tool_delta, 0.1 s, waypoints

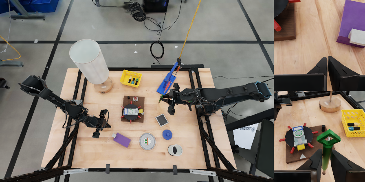R 144 720 281, -80 54 26, 31 0 95, 10. L -189 887 143, 70 69 -17, -19 -4 -98, 0. Camera 932, -1 91 41, 100 1 0

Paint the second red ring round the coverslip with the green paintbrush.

R489517482502500498490 L495508500495503505500
